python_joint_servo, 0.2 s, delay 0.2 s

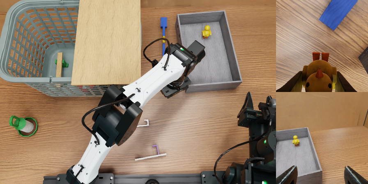R joints -12 9 13 -13 0 0, 234 -302 225, 96 -22 -16, -22 -97 0, 54. L joints -45 133 116 -75 -1 -73, 314 -61 82, -3 3 -100, 50 -86 -4, 36. Camera 21 35 895, 34 3 -94, -2 -100 -4
right.servo_j([-0.205, 0.163, 0.229, -0.222, 0.009, 0.005])
right.gripper.move(0.054)
left.servo_j([-0.780, 2.317, 2.021, -1.317, -0.009, -1.283])
left.gripper.move(0.036)

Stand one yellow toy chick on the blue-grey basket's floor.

right.gripper.move(0.055)
left.servo_j([-0.762, 2.110, 2.229, -1.421, 0.000, -1.216])
left.gripper.move(0.000)
